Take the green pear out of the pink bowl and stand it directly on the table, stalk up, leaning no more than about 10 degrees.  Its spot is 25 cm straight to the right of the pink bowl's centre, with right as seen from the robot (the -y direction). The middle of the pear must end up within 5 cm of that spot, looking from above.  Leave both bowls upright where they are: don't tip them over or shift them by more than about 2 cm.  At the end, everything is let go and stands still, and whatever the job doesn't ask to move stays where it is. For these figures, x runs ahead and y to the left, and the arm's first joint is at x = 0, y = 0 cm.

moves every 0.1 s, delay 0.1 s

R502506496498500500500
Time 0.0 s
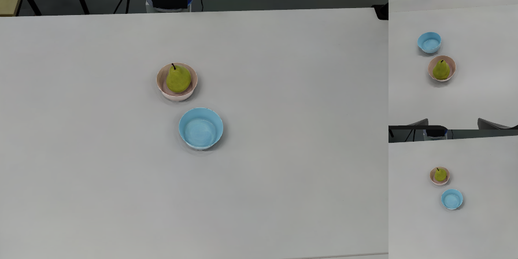C564 R476629422500566425400502502074

R504513491497499500500
R507525484494498500500
R510539480493498500500
R512542480494497500500
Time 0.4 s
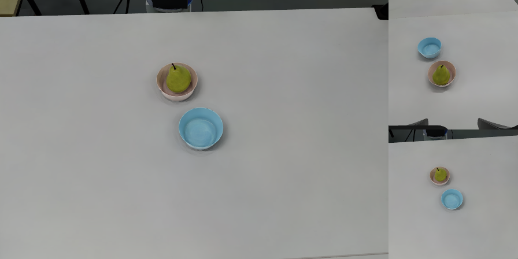C564 R477631419500562422400502502074

R514539475491497500500
R512534470488498500500
R513538467488498500500
R509533475493499500500
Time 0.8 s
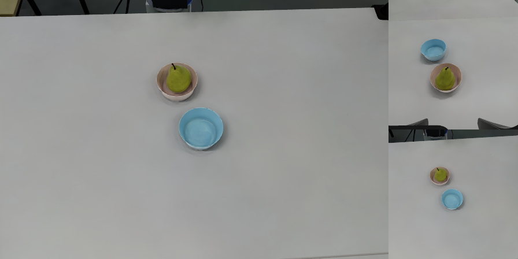C564 R480642413503555416400502498074

R509534475493499500500
R509532474491499500500
R510536474492498500500
R509535482495498500500
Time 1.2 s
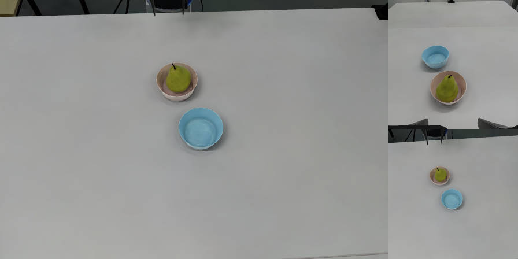C564 R483650405504547412400501496074

R507529485496499500500
R507523487495499501500
R507523488496498501500
R506527492
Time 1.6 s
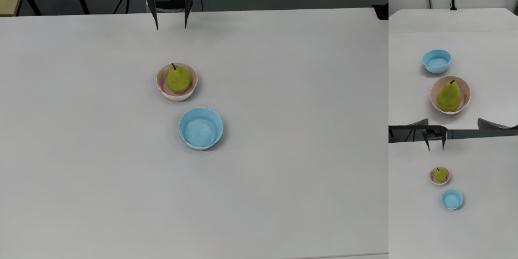C564 R484654399506540409400501494074

R505528495501499501500
R504526498
R504526499502499501500
R504527500
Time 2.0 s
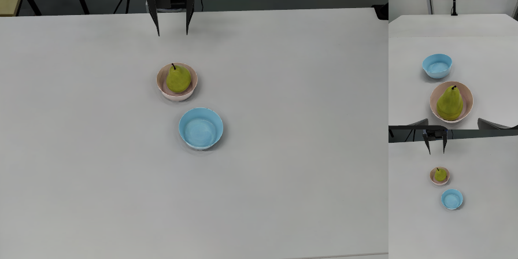C564 R485656395506536407400501494074

R504529500503499501500
R504530501504499501500
R504527504504499501500
R503526506505499502500
